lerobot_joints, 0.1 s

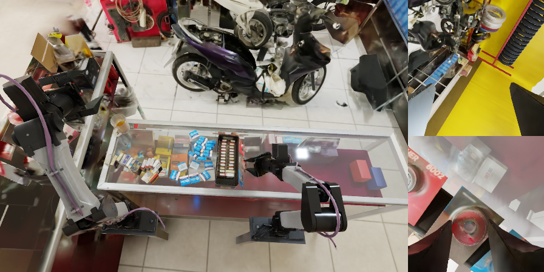R joints 4 83 29 -7 -22 77, 273 -194 36, 42 41 -81, -79 -26 -55, 40. L joints 30 79 115 -64 29 -93, 327 371 489, 91 -3 -41, 40 29 87, 86. Camera -104 10 1003, 47 1 -88, 5 -100 1
{"right_j1.pos": 4.3, "right_j2.pos": 83.0, "right_j3.pos": 29.1, "right_j4.pos": -6.8, "right_j5.pos": -22.4, "right_j6.pos": 77.2, "right_grip.pos": 46, "left_j1.pos": 30.3, "left_j2.pos": 78.8, "left_j3.pos": 115.3, "left_j4.pos": -64.4, "left_j5.pos": 29.0, "left_j6.pos": -93.4, "left_grip.pos": 99}

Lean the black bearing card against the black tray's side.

{"right_j1.pos": 4.2, "right_j2.pos": 82.8, "right_j3.pos": 29.4, "right_j4.pos": -6.8, "right_j5.pos": -22.3, "right_j6.pos": 77.1, "right_grip.pos": 0, "left_j1.pos": 30.2, "left_j2.pos": 78.1, "left_j3.pos": 114.7, "left_j4.pos": -64.2, "left_j5.pos": 28.3, "left_j6.pos": -93.3, "left_grip.pos": 99}
